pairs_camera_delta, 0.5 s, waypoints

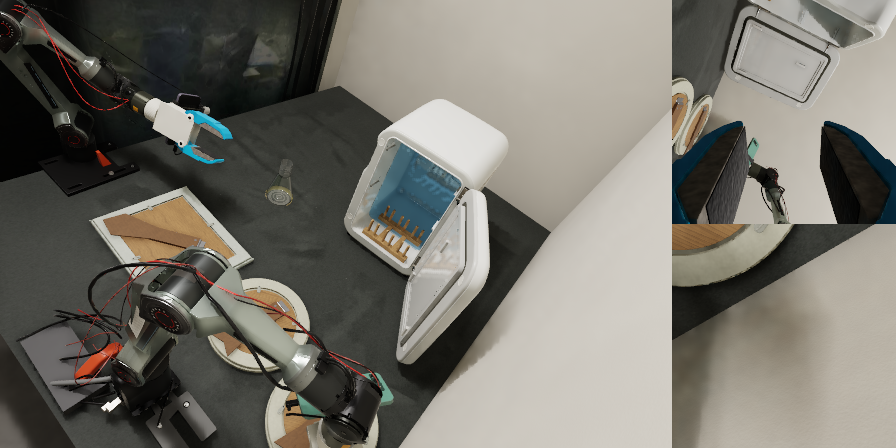R -19 452 714, -11 76 64, 94 -13 31, 25. L -284 -187 991, 86 49 -13, 43 -84 -33, 49. Camera 863, 27 -67 -69

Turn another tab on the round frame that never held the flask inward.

R: position x=-14 y=+15 z=+5 rotation rx=+0.3 ry=+1.9 rz=+5.1 grip=+1 | L: position x=+0 y=+1 z=+0 rotation rx=-0.4 ry=+0.0 rz=+0.0 grip=+1
